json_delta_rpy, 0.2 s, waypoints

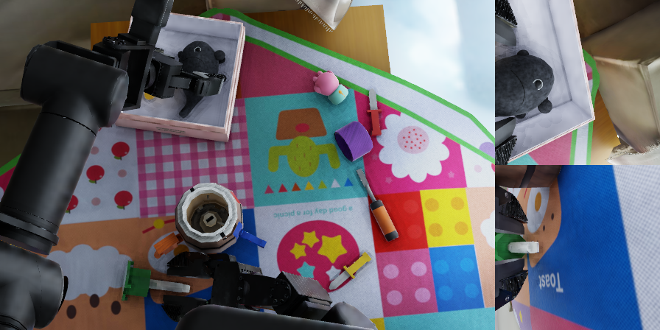R 218 130 25, 16 75 -64, -98 21 0, 30. L 580 64 24, 33 -47 -81, -55 -80 24, 82. Camera 144 16 1115, 23 -2 -97, -9 -100 0

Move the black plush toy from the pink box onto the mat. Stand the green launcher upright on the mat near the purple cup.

{"right": {"position": {"x": 0.3, "y": 4.2, "z": -4.3}, "rotation": {"roll": -0.1, "pitch": 0.1, "yaw": 0.1}, "grip": 0.36}, "left": {"position": {"x": 1.5, "y": -7.0, "z": -4.6}, "rotation": {"roll": -0.2, "pitch": 0.0, "yaw": -0.3}}}
